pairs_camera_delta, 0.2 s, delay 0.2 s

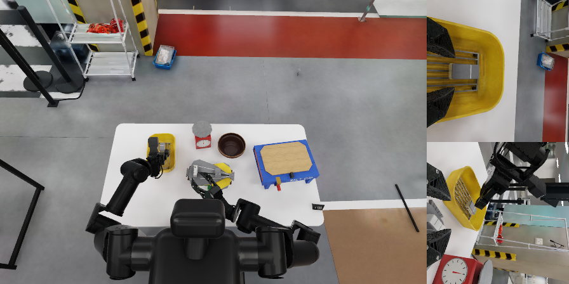R -85 174 1296, -60 -57 56, 78 -57 27, 43. L -299 50 1452, -5 -26 96, 100 -4 4, 45. Camera 1374, 2 -49 -87

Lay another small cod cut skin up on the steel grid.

R: position x=-7 y=+15 z=+15 rotation rx=-5.1 ry=+5.0 rz=+8.0 grip=-1 | L: position x=+0 y=+0 z=+0 rotation rx=+0.0 ry=-0.1 rz=+0.0 grip=+1
